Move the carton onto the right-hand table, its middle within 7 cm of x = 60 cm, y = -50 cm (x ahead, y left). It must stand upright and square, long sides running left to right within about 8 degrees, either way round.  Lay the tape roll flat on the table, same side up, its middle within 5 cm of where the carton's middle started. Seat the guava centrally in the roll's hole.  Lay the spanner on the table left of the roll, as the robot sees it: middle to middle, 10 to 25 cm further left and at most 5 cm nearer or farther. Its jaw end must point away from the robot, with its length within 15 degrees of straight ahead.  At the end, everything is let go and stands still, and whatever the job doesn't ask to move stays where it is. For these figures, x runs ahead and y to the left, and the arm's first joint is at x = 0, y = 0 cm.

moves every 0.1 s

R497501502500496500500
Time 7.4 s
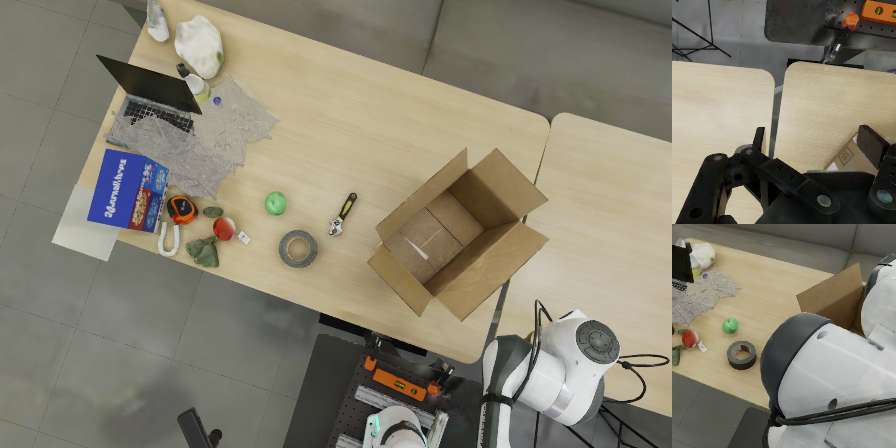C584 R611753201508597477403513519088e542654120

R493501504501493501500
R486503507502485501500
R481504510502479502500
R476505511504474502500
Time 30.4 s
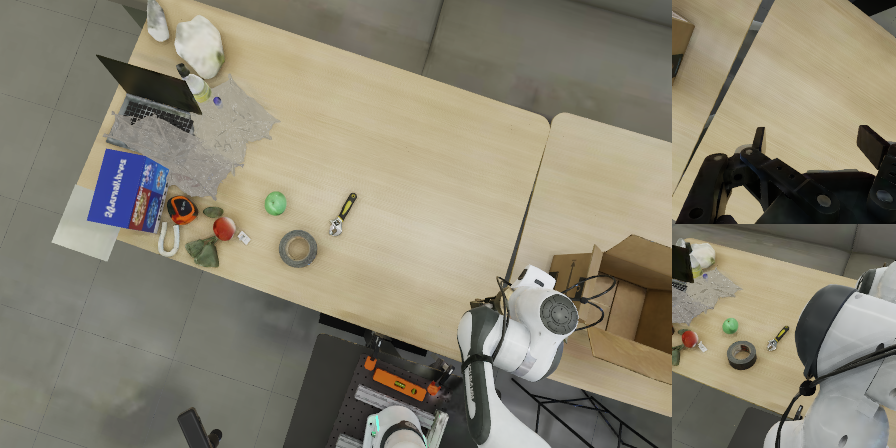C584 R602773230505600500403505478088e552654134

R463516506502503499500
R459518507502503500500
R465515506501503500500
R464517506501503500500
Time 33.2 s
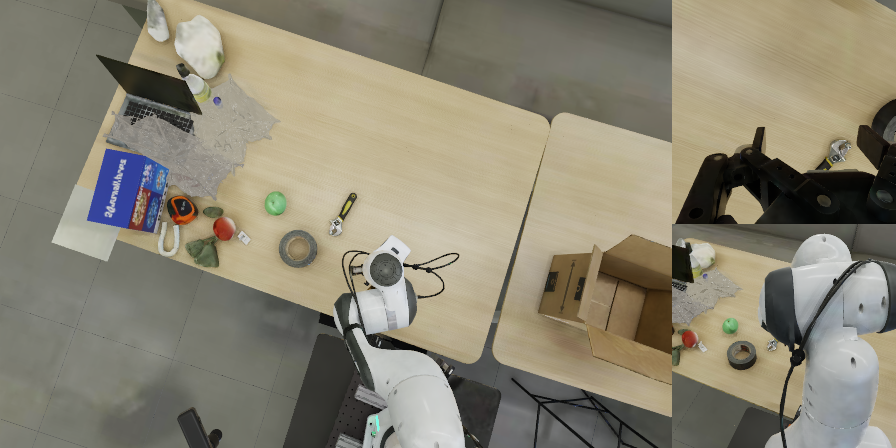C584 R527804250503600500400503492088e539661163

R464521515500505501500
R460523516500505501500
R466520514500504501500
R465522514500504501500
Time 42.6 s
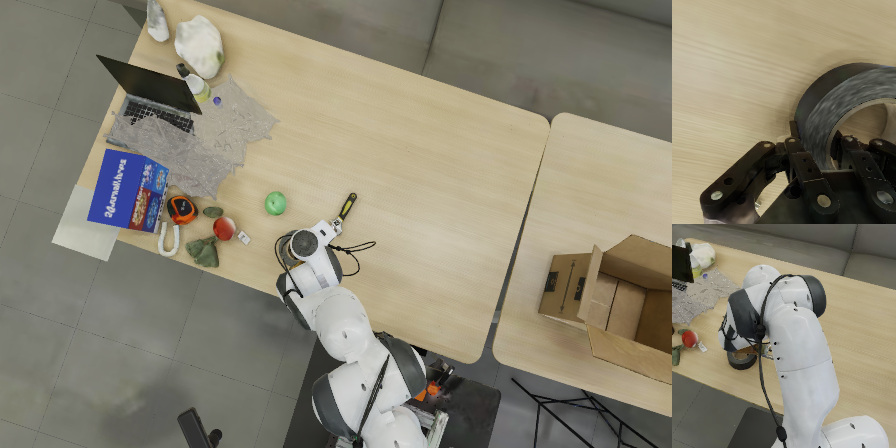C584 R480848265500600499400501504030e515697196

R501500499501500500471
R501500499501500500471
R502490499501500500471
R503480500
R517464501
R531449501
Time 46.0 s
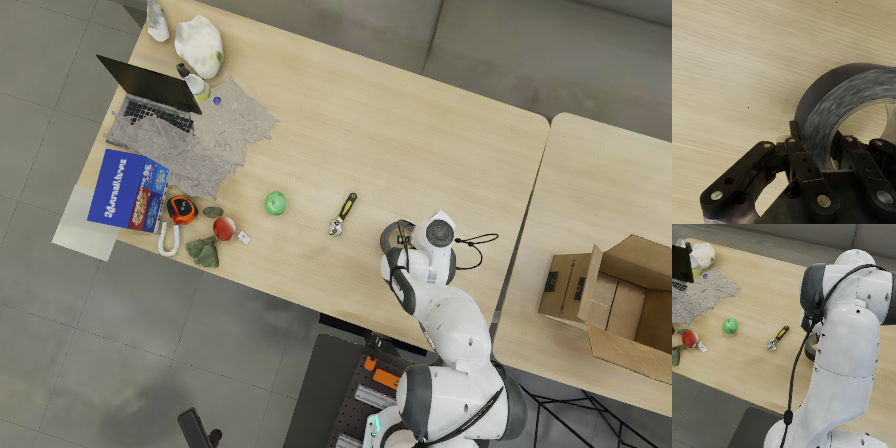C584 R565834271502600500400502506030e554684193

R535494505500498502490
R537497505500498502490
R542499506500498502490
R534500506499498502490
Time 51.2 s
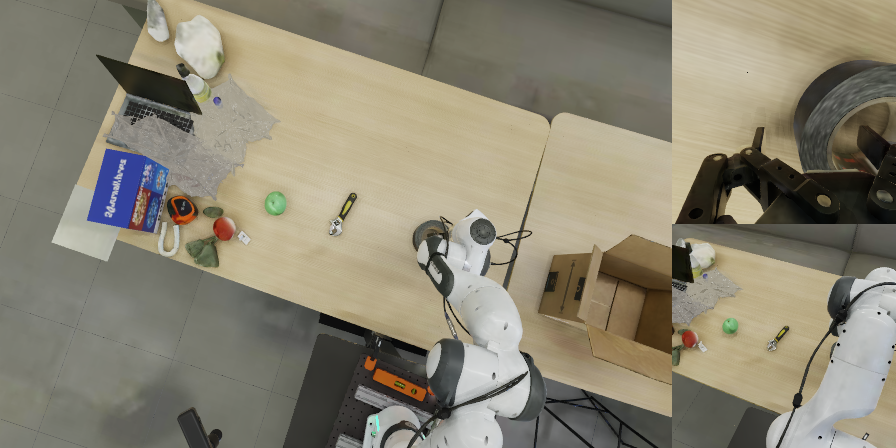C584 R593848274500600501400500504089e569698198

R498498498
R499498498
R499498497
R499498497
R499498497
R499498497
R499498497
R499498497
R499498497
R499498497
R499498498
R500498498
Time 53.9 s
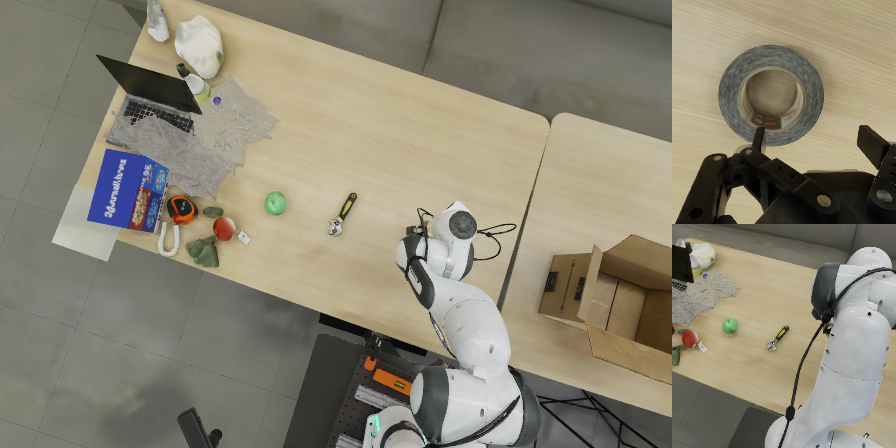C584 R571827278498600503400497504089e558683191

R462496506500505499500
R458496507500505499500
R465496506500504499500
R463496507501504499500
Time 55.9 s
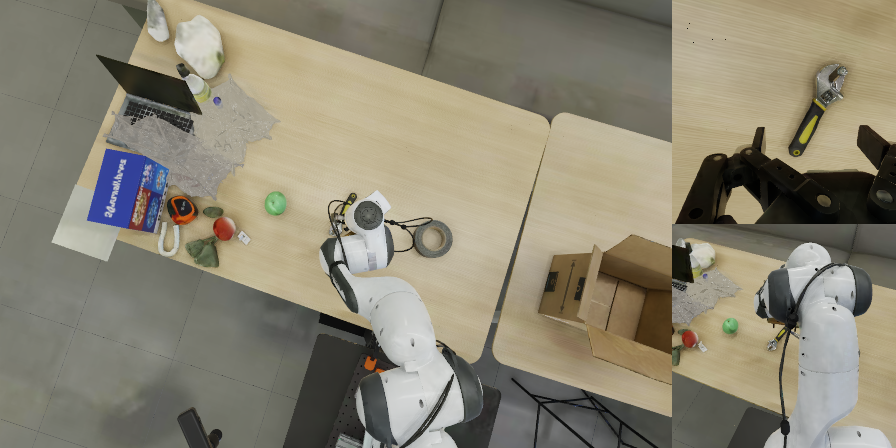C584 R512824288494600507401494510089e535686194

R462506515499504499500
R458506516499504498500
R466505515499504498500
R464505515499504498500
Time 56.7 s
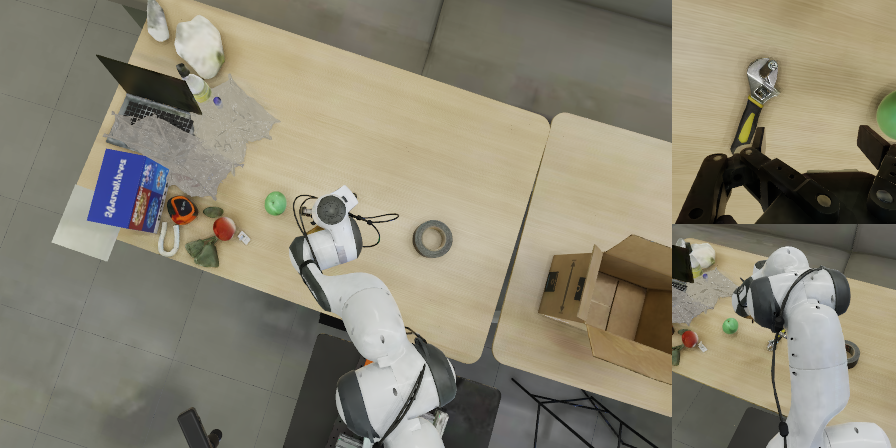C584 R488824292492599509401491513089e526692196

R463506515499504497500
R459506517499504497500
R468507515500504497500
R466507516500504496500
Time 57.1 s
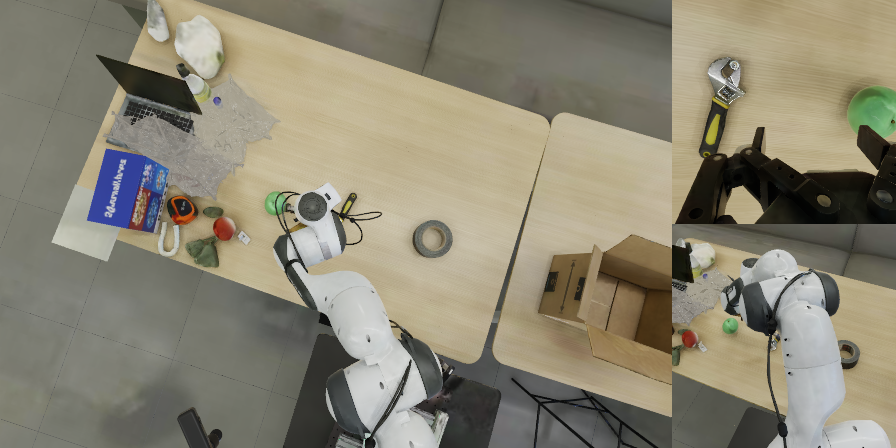C584 R476824294491599509402490514089e521696197

R465508516500504496500
R460507517500504496500
R468507516500503496500
R469507516500503496500
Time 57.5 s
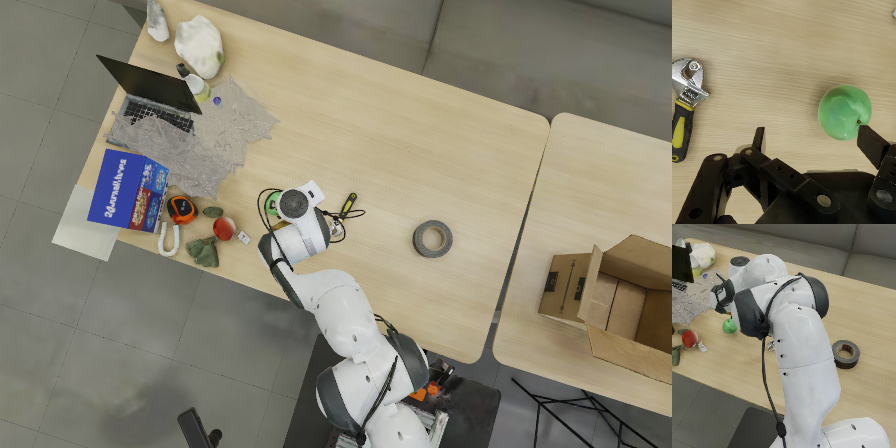C584 R465824297490599510402489515089e516700198

R473508515500504495500
R475507515500504495500
R477507514500503495500
R480507513501503495500
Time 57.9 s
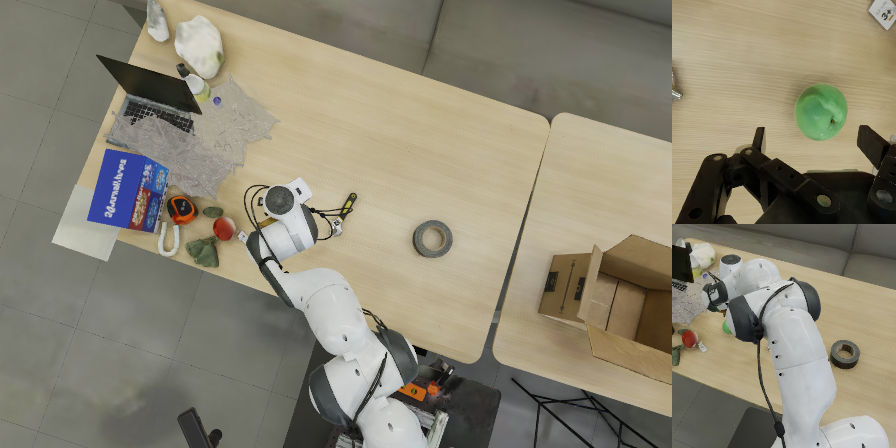C584 R456824299490599510402488516089e513705199

R487508511501503495500
R491508510501503495500
R493507509500503495500
R494506508500503495500
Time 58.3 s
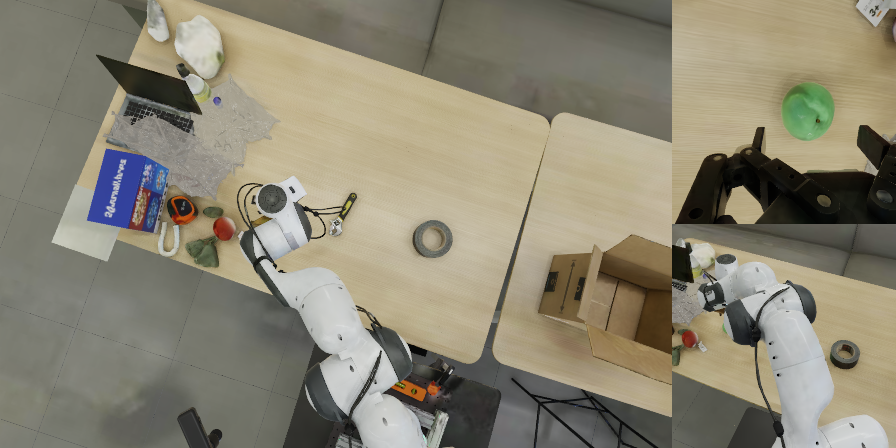C584 R452824300490599510402488517089e511708199

R493506508500503495500
R493506507500503495500
R493506507500502495500
R496507506500502495500
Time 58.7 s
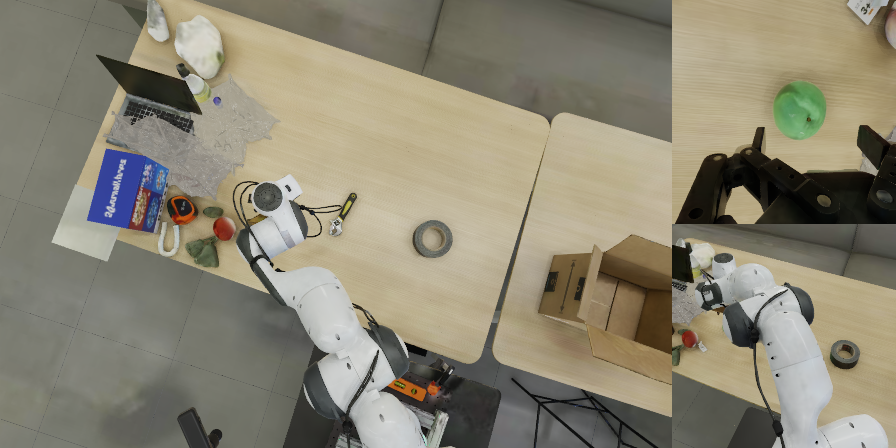C584 R449824301489599510402488517089e510710199

R499507505501502495500
R501507504500503495500
R502506504500503495500
R502506504500503495500
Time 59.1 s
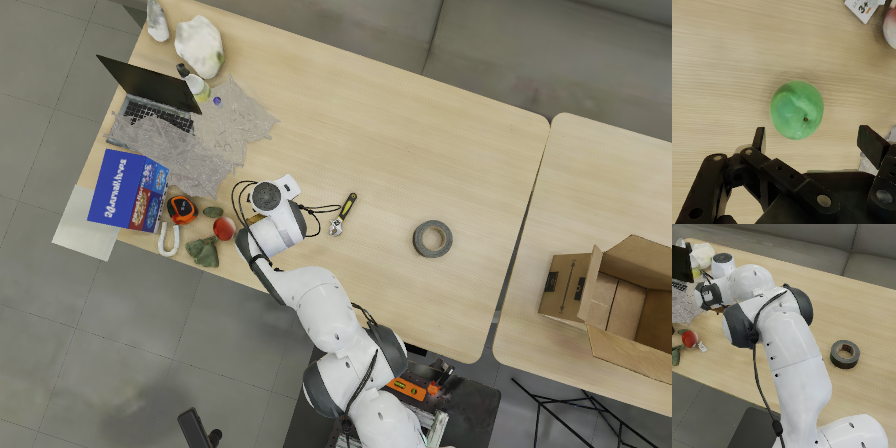C584 R449824301489599510402488517089e509711200

R503506503500502495500
R503506503500502494500
R503506503500502494500
R503506503500502495500
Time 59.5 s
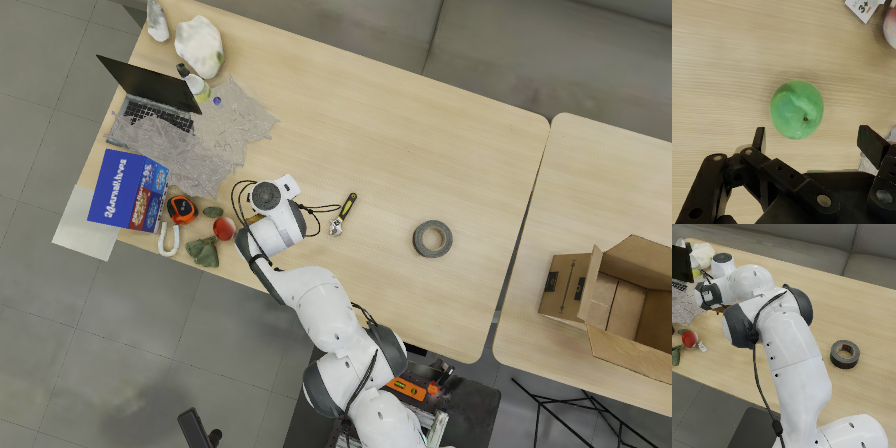C584 R449824302489599510402488517089e509712200

R503506503501502495500
R503506503501502495500
R503506503501502495500
R503506503501502495500
R503506503501502495500
R503506503501502495500
R502505502500502496500
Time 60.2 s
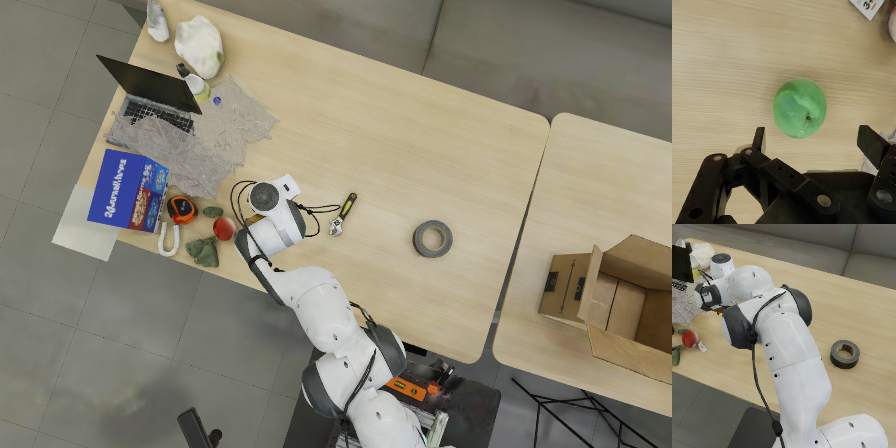C584 R449825302492599511402490518089e508712199

R500504501500502497500
R500502501
hold
R502499501
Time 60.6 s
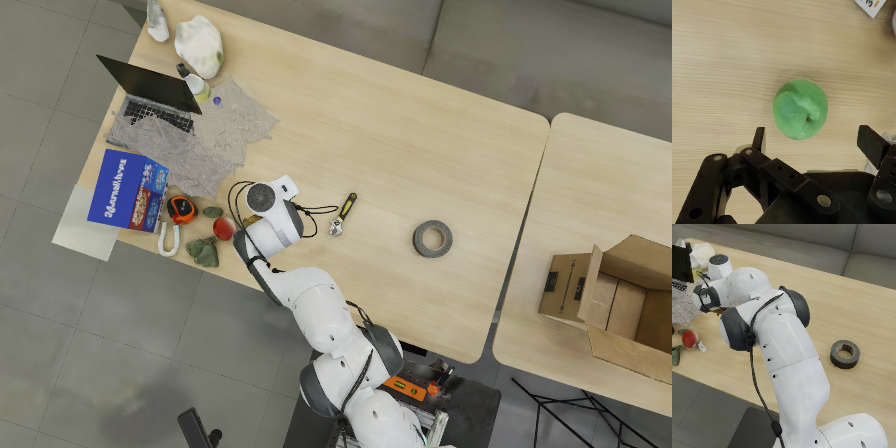C584 R449826302494599511402491519089e507713199

R502499501
hold
hold
hold
hold
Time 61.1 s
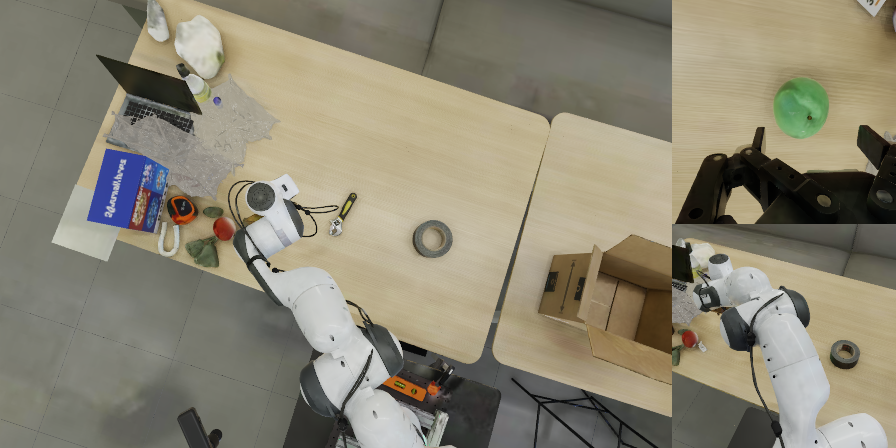C584 R449825302494599511402492519089e507714199

R500509501
R499517502
R498525503
R497531504
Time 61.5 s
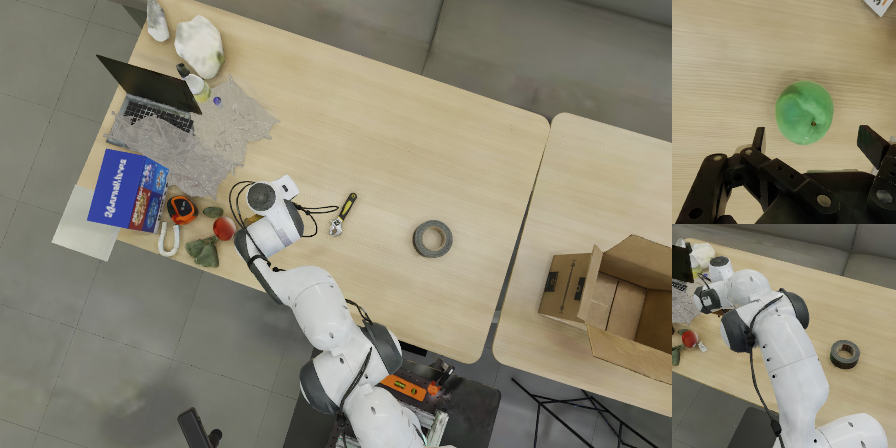C584 R450830302495599510402493519089e507717200

R496531505
R495530506
R495520507
R495517508
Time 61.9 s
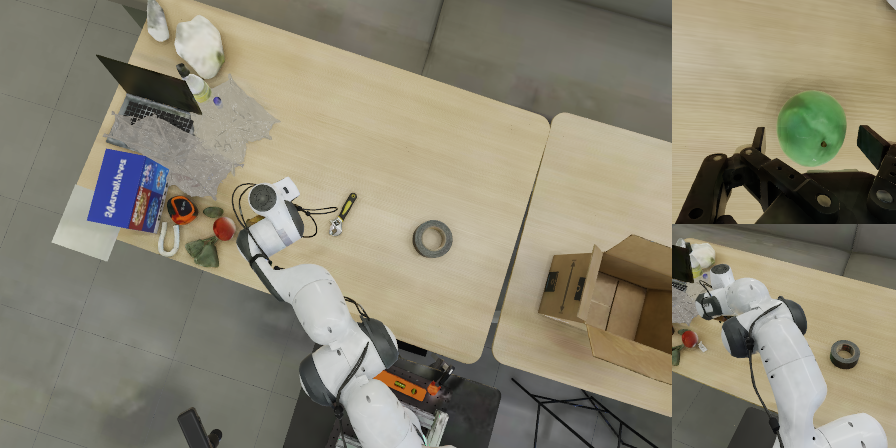C584 R449838302495599509402493519089e506724201

R495514508
R496513507
R497512506
R497511505
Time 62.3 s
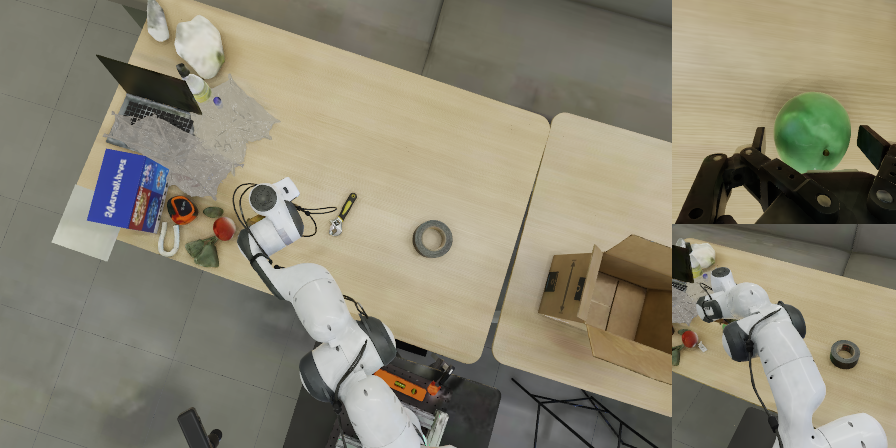C584 R449842303495599510402493519089e506729202

R498510505
R498510504
R498510504
R498508504
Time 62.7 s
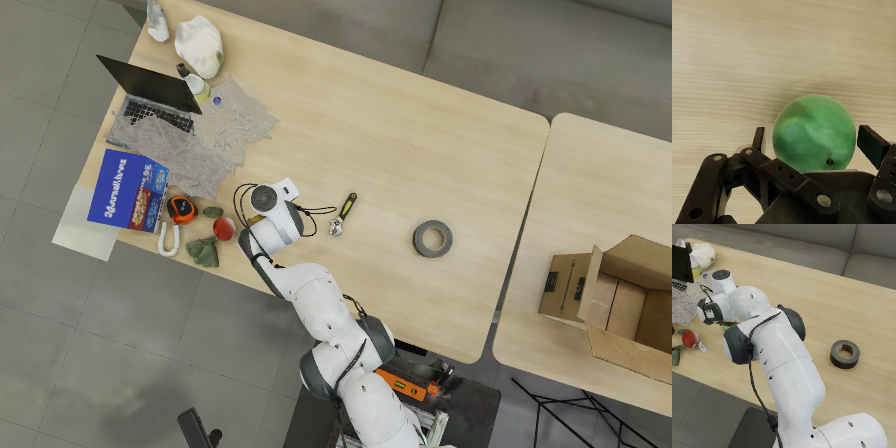C584 R448845304494599510402493519089e506732202

R498505503
R499502503
R499500502
R500499502
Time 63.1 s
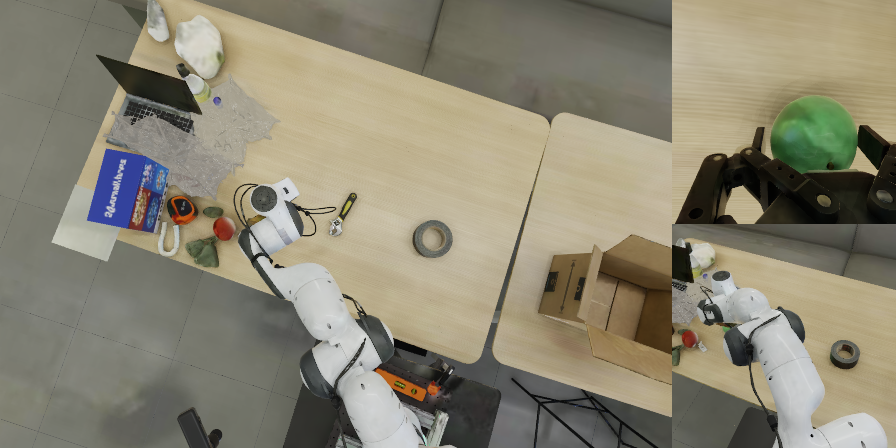C584 R448846304494599511402492519089e506734202

hold
hold
hold
R500500501500500500460
R500500501500500500460
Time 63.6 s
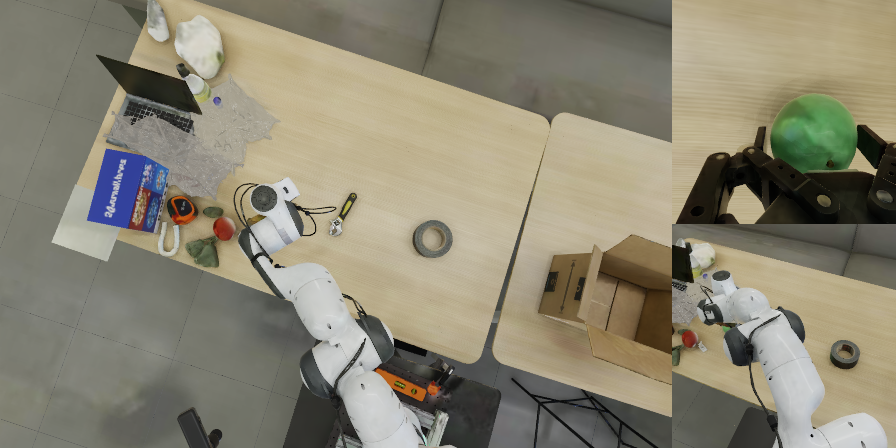C584 R448846304494599511402492519081e506734202

R500500500500500500460
R500500500500500500460
R500501499500500500460
R500501499500500500460
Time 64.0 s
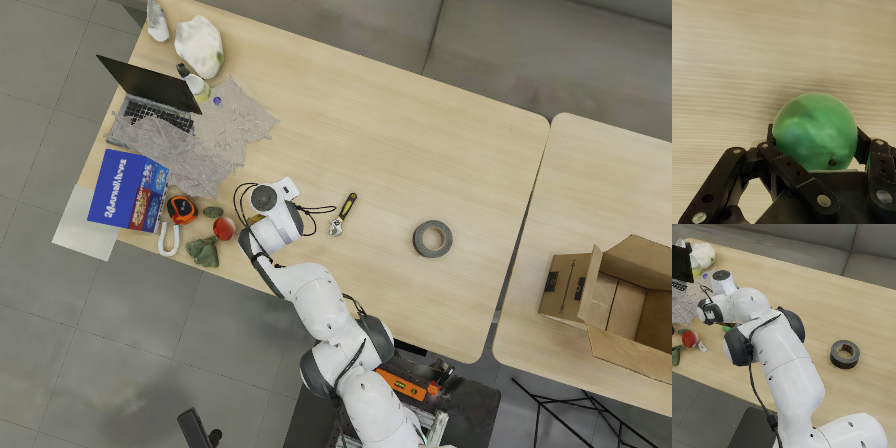C584 R448846305494599511402492519068e506734202

R500501499500500500460
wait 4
R501490499
R501480499
R511460497
R521442494
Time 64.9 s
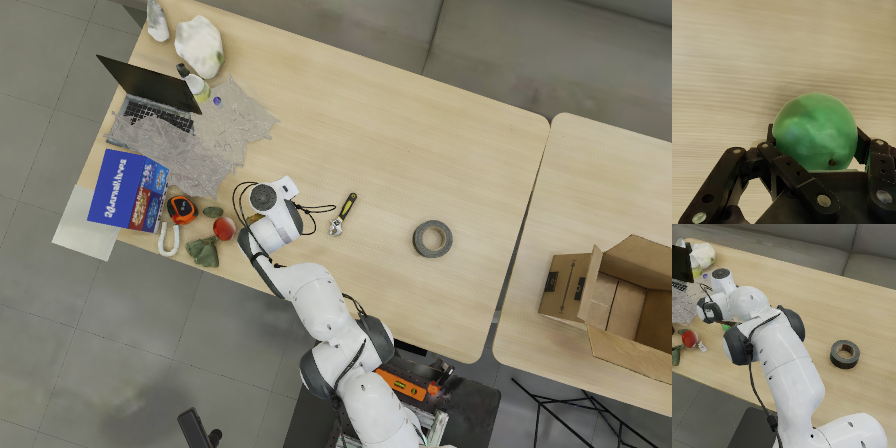C584 R448842306494599512402492519068e506731202

R535442488
R545449483
R551460478
R542474478498497500490
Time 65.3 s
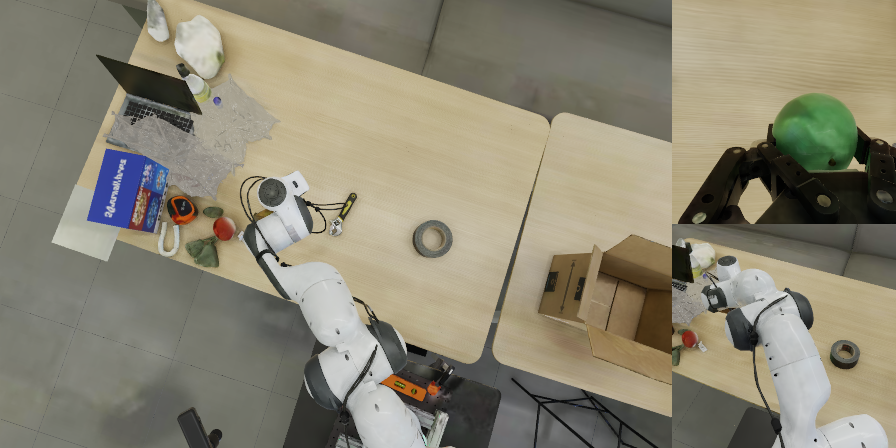C584 R459829306496599512403493522068e510715201

R542482476499497500490
R541486475500496501490
R545487476500496501490
R538487479500496501490
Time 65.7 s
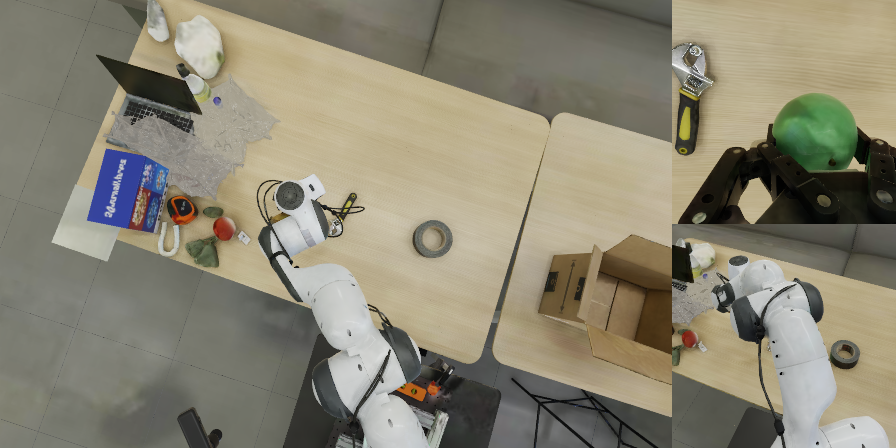C584 R471827302497599510403495522068e515706200

R540487479500497502490
R541487480501497502490
R544488479501496502490
R535489480501496502490
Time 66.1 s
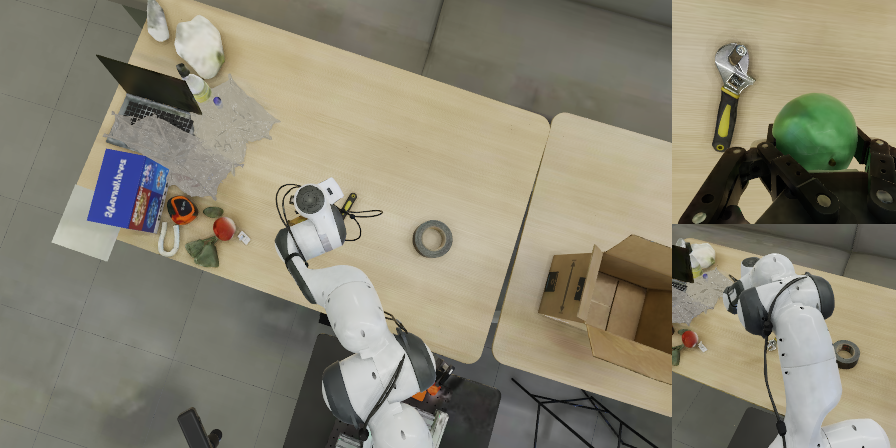C584 R483827299498599510403495522068e520699199

R536488480501496502490
R537488480501497503490
R541488480501497503490
R533488482501497503490
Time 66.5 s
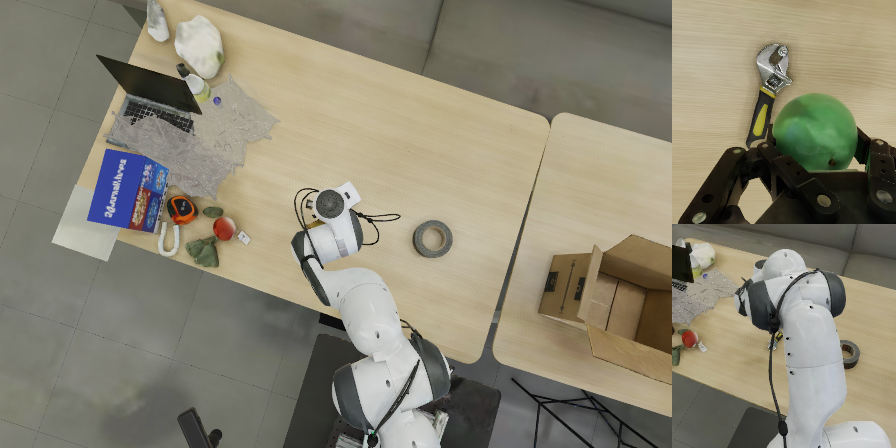C584 R496826296498600509403496522068e525694198

R534488482501497503490
R534488482502497503490
R537488481502497503490
R530488483502497503490
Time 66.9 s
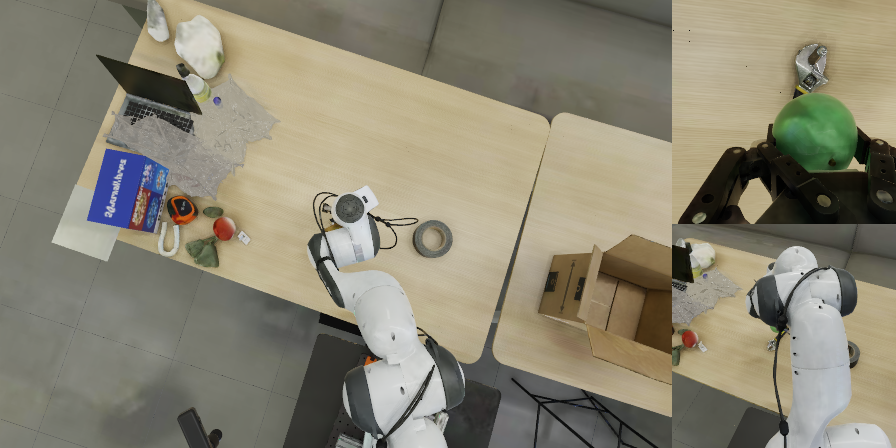C584 R508826293499600509403497522068e530690197

R532488483502497504490
R533487483502496504490
R537488482502496504490
R529488484502497503490
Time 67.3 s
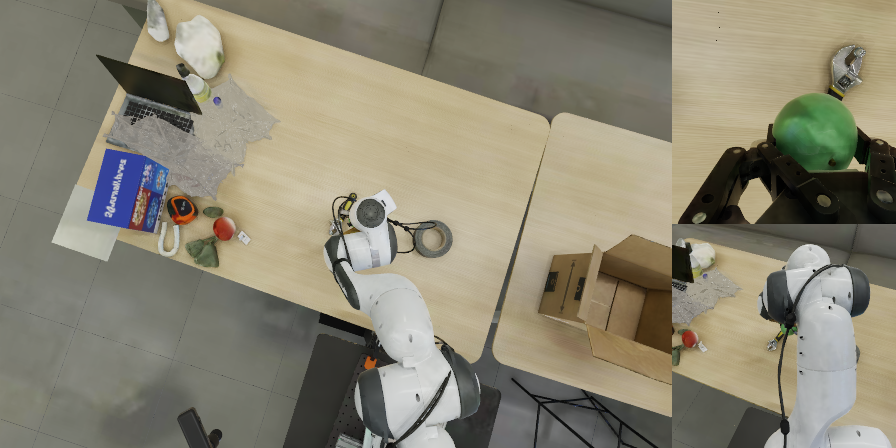C584 R520826290499600509402497522068e536687195

R530487484502497503490
R530487484502497503490
R535487484502497503490
R528488486502497504490
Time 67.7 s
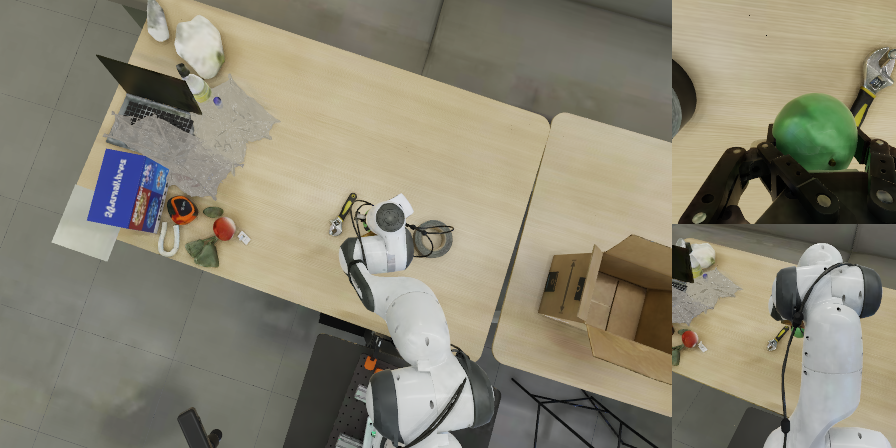C584 R532826287499600508402497522068e541685194

R530488486502497504490
R531488486503497503490
R535488486503497503490
R528488488503497503490
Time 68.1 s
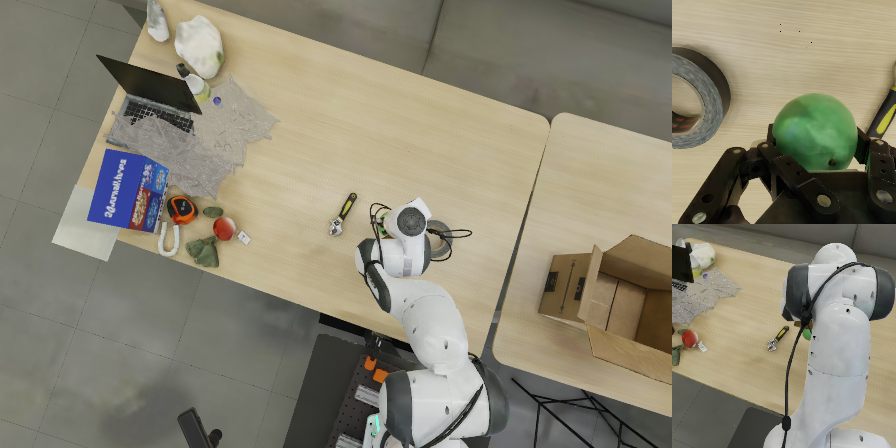C584 R544825284499600508402497522068e546683192

R529488488503497503490
R531488488503497503490
R535488487503497503490
R528489489503498502490
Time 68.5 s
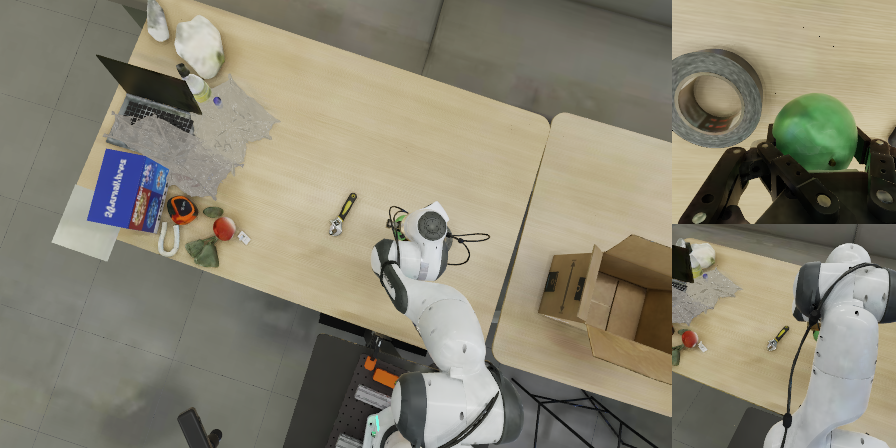C584 R556825281498600507402497521068e551682191

R530490489504498502490
R530491489504497502490
R535492488504497502490
R528492490503497502490
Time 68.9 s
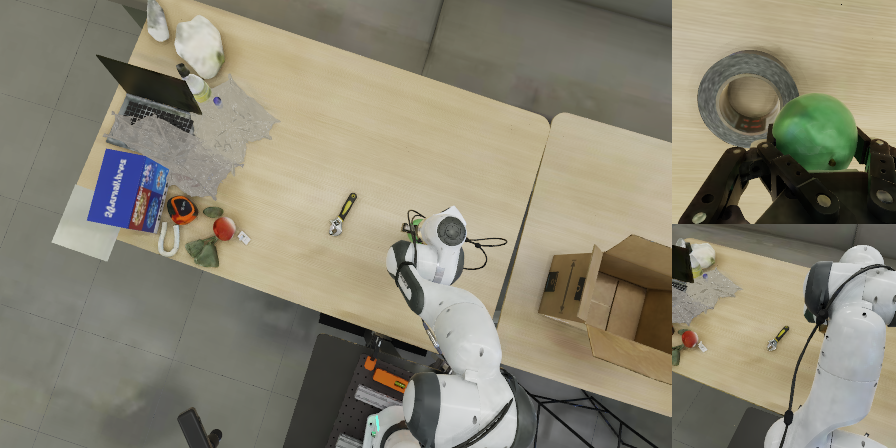C584 R567826278499600507402497522068e556681190

R526495491504497502490
R521497493504497502490
R518499494504497502490
R516500495504497502490
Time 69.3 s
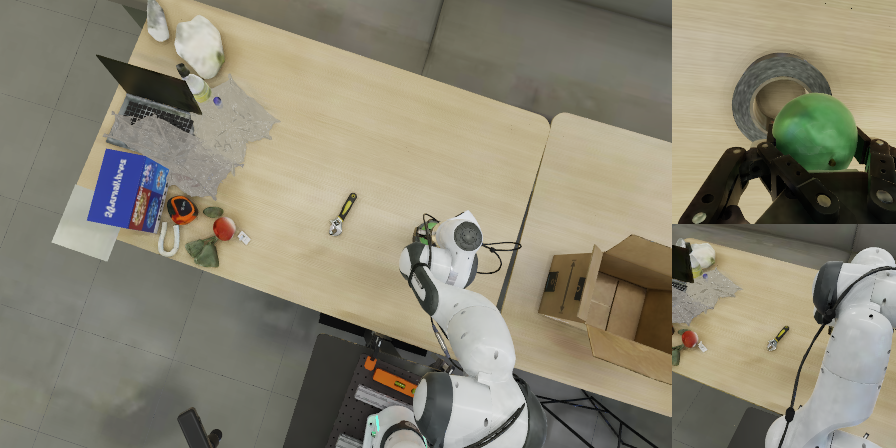C584 R576826275499600507402497521068e560681189

R513501497504498502490
R507501499504498502490
R502503501504498502490
R498504502504497502490
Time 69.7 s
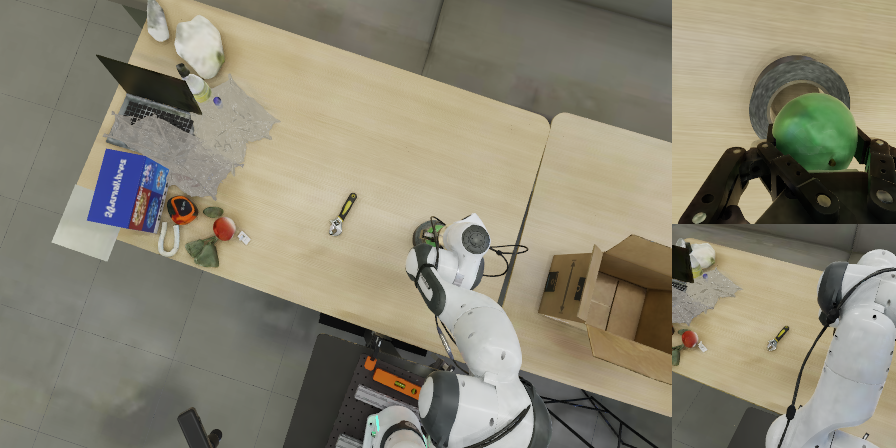C584 R581828273499600507402497522068e562682189

R497505503504497502490
R498506504504497502490
R499506504504498502490
R499505505504498502490
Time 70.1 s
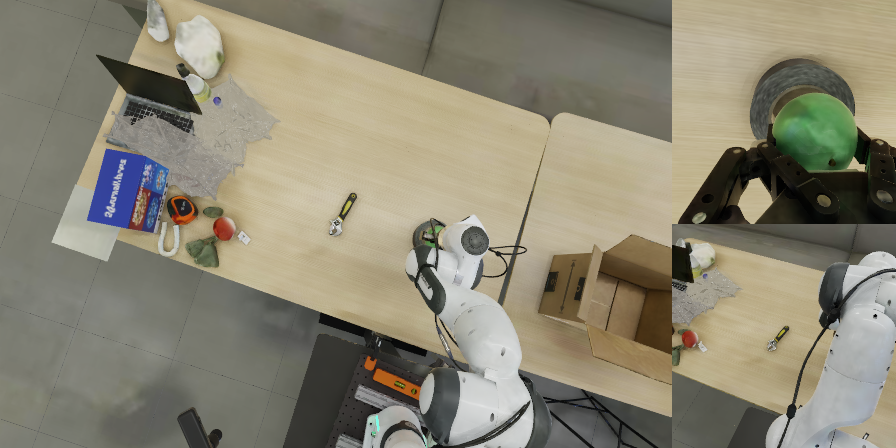C584 R581831272499600507402497521068e563683190

R499502506504498502490
R498499507504498502490
R497497508504497502490
R497496508504497502490
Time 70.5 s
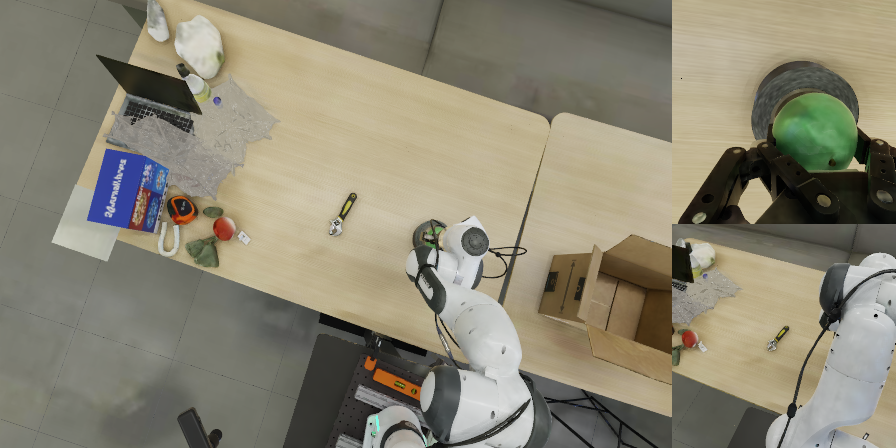C584 R581832272498600507402497521068e563684190

R497496508504498502490
R497496508504498502490
R497496508504498502490
R497496508504498502490
R497496508504498502490
R497496508504498502490
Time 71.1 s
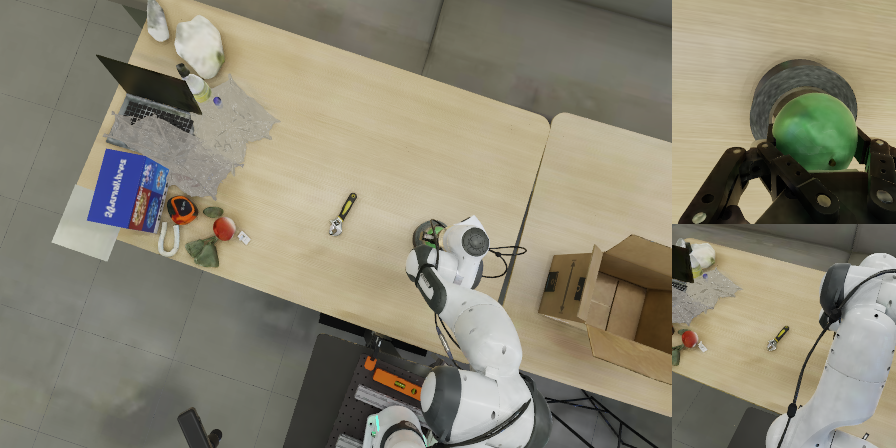C584 R581831273498600508402496521068e564684190

R498497506503498501490
R499498504
R499499502
hold
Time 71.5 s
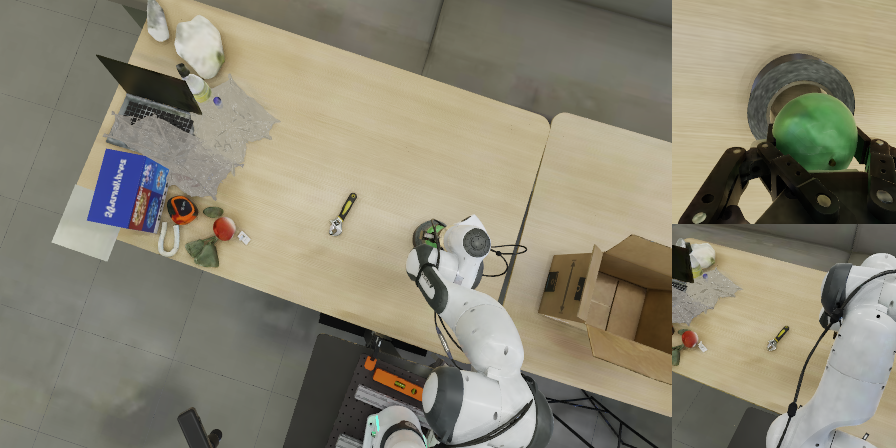C584 R581831274497599510402495519068e564684190

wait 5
R500504500
R500509499
R500514499
R500517500
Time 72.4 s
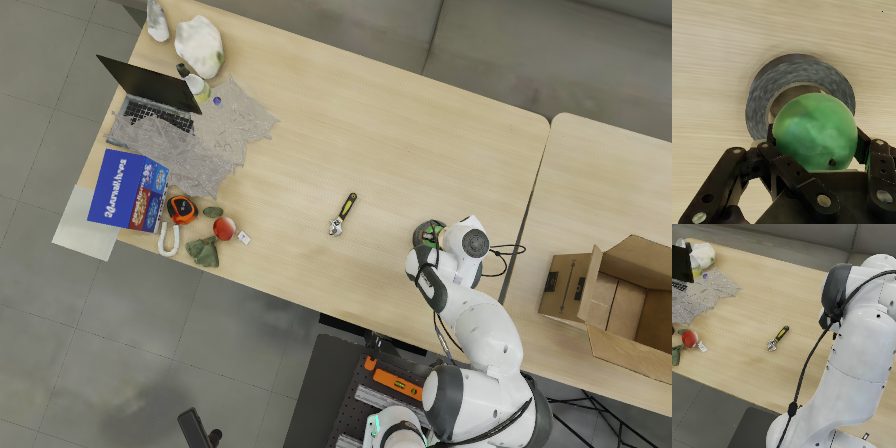C584 R580833274497599510402495519068e564684190

R501513500
R501512502
R502510503
R502510503
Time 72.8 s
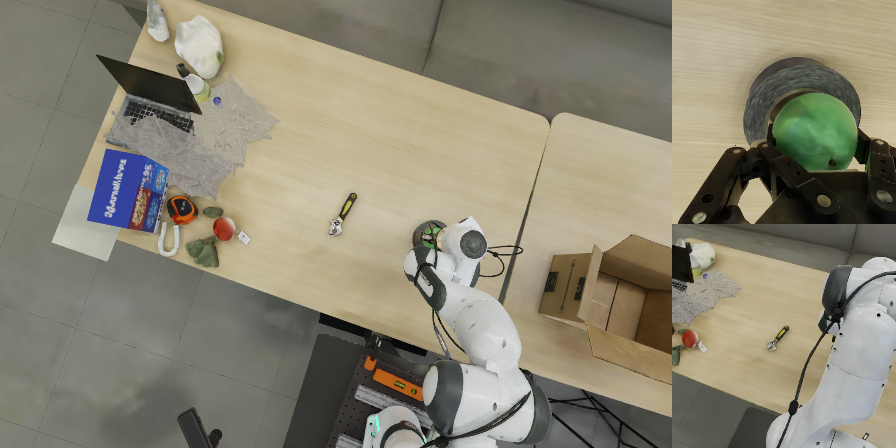C584 R580836273497599510402495519068e565687192

R502511502
R502511502
R502512502
R502509502
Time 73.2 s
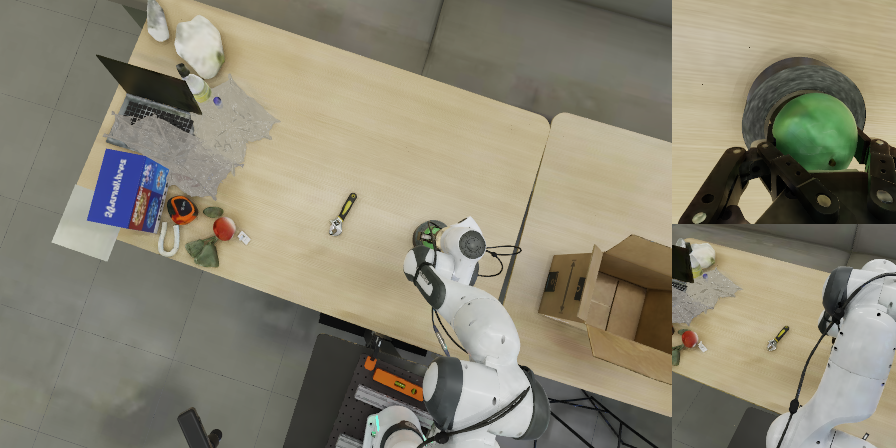C584 R580838274497599510402495519068e565688193

R502507501
R501505500
R501504500
R501504500
R501504500
R501504500
R501503500
R501503500
R501503500
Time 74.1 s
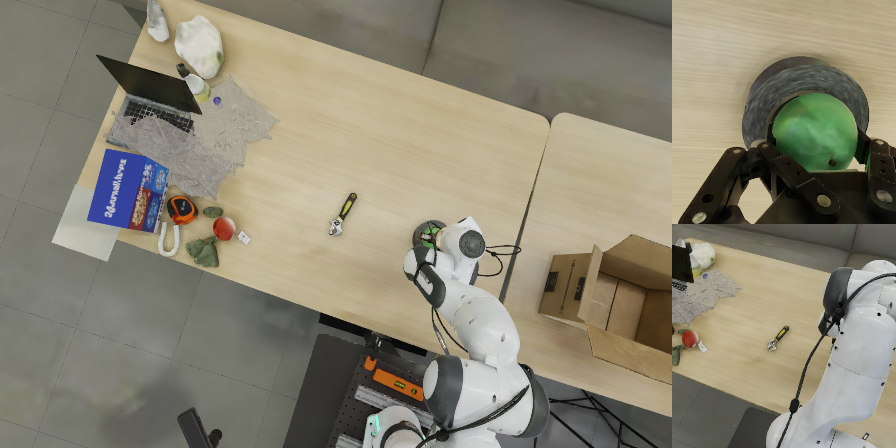C584 R580839274497599510402495519068e566689194

R501502500
R501502500500500500521
R500502500500500500521
R500502500500500500521
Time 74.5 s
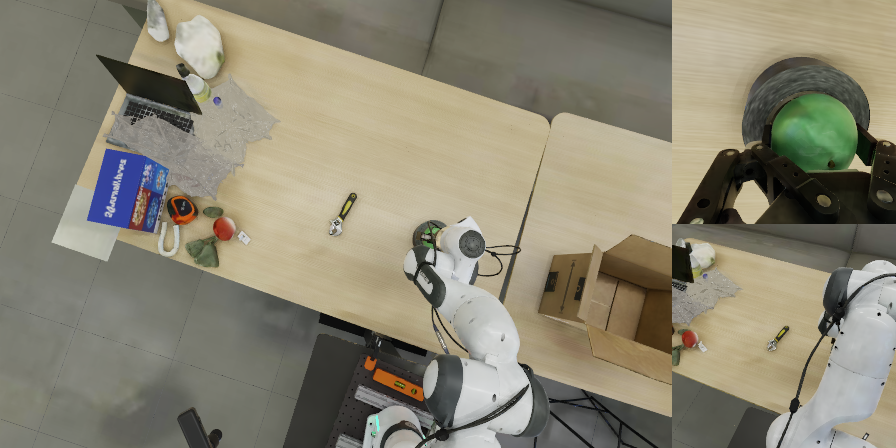C584 R580840274497599510402495519080e566689194

R501501500500500500513
R501498501
R501496501
R501496501
R501496501
R501496500
R501496500
R501496500
R501496500
R501496500
R501496500
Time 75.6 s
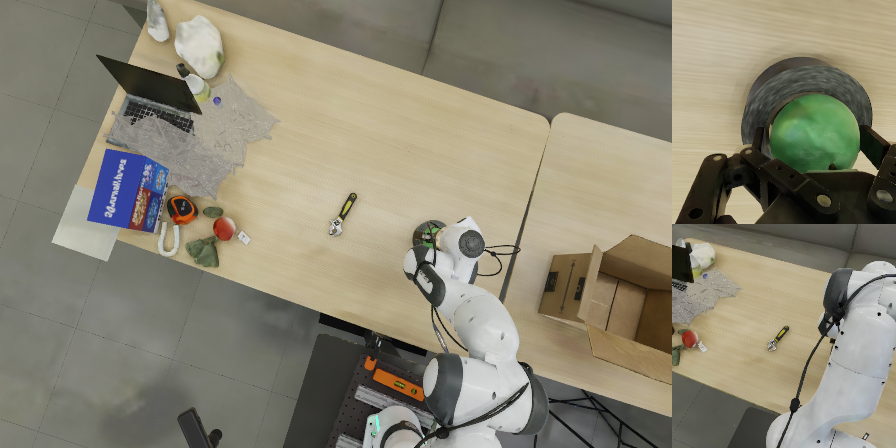C584 R580841274497599510402495519089e566690194

R501496500
R500497499
R500497499
R500497498
R500497498
R500497498
R500497498
R500497498
R500497498
R500497498
R500497498
R500498497
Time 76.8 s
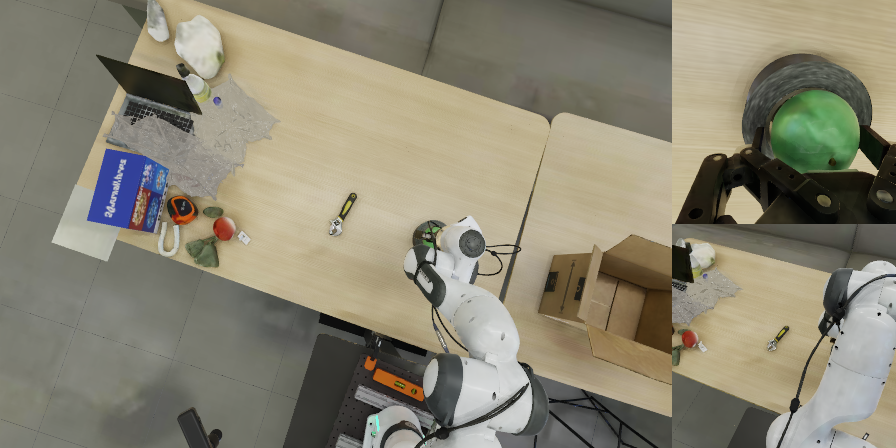C584 R581840275497599511402495519089e566690194

R499499497
R499500496
R499500496
R499500496
R499490496
R499480496
R498460496
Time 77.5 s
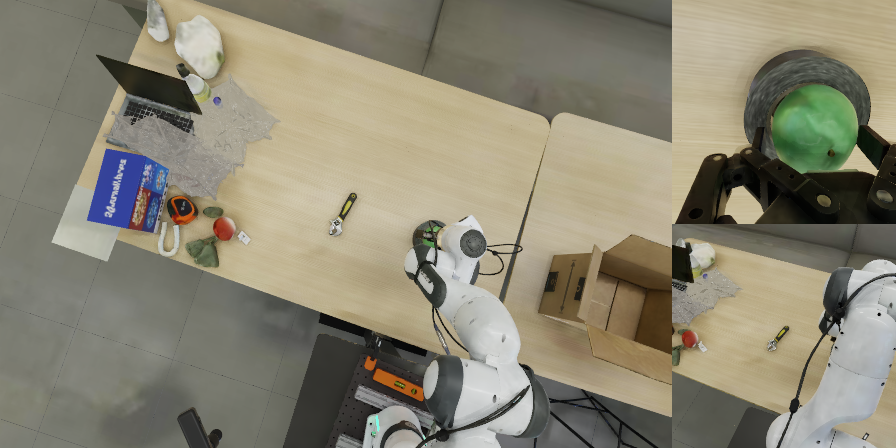C584 R581837276497599512402495519089e565688193

R497443494498501500500
R482437496496505500500
R468437498495508500500
R454460501495510500500
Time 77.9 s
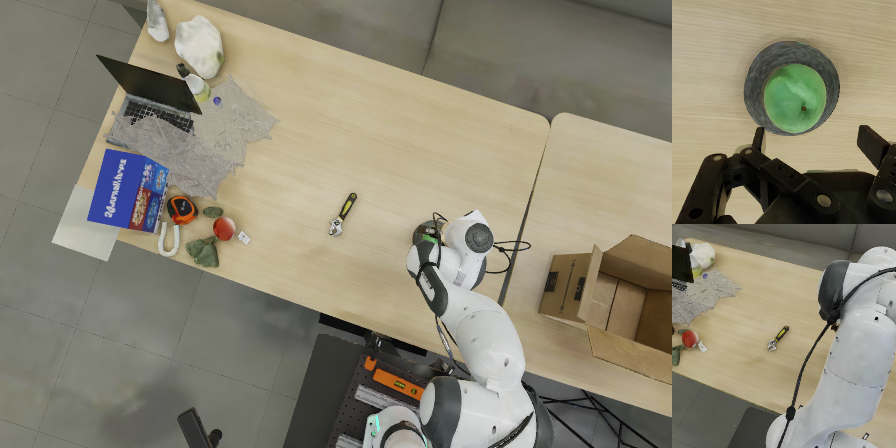C584 R578820277497599511403495522089e561679187

R447483503496509500500
R448502504496509500500
R465510501496507499500
R469513503496507499500
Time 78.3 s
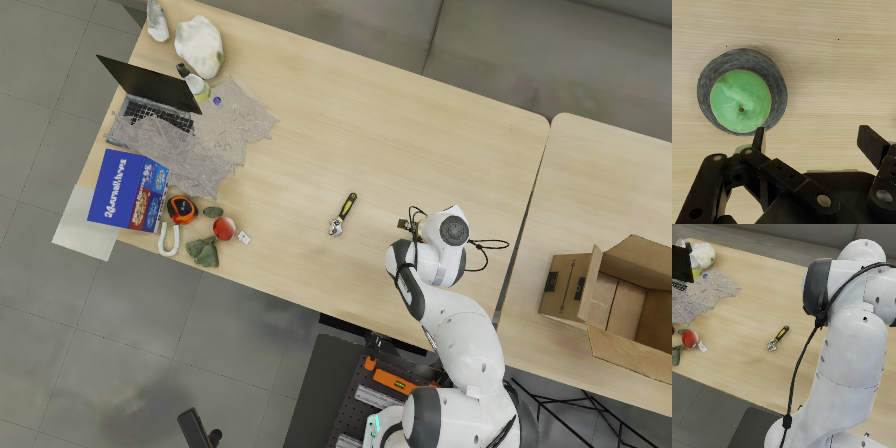C584 R562817279497600509404495527089e554677186

R469515507496507499500
R464516511496508499500
R471514511497506498500
R469515514497506498500
